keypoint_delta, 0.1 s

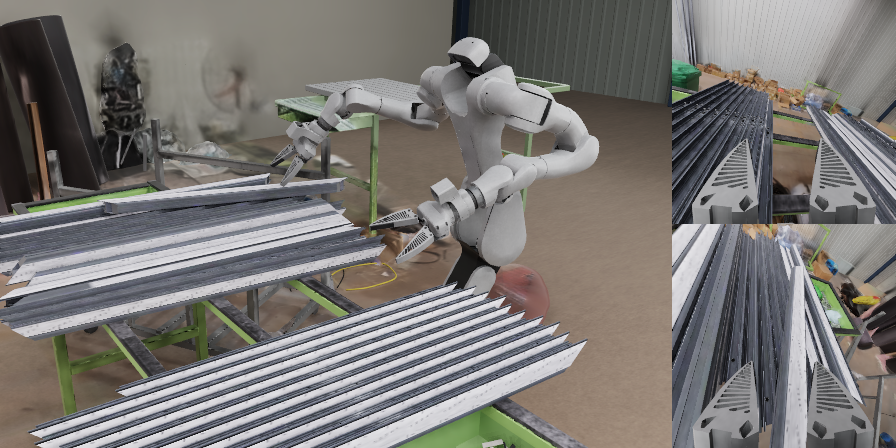R -208 680 2394, -66 75 6, -37 -40 84, 101. L 124 621 1565, -88 35 -33, -44 -33 83, 119. Camera 955, 0 34 94, 100 0 0

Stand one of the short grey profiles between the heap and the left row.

R432498508504490469504518490
